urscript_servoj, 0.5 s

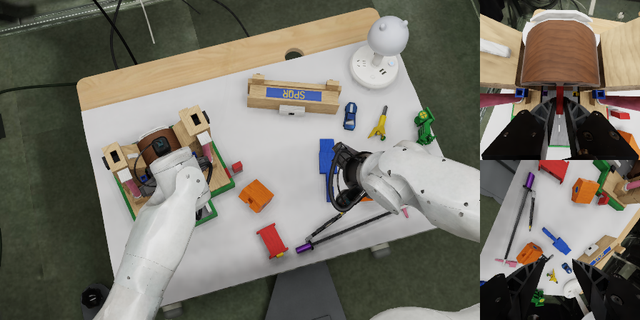R joints -30 -4 -6 -115 -25 9 40, 344 -340 186, 34 3 -94, 80 52 30, 46. L joints 70 -94 -54 -76 -69 41 74, 449 13 122, 38 8 -92, 20 -98 0, 10. Camera 83 -37 1230, 31 -8 -95, -26 -96 0
servoj([-0.5286, -0.0769, -0.1062, -2.0052, -0.4406, 0.1511, 0.6910]) # right
rq_move(109) # right
servoj([1.2302, -1.6399, -0.9488, -1.3222, -1.2002, 0.7095, 1.2905]) # left
rq_move(223) # left

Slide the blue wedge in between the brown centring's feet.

servoj([-0.6563, -0.1602, -0.2528, -2.1031, -0.9314, 0.4292, 0.6969]) # right
rq_move(100) # right
rq_move(255) # left
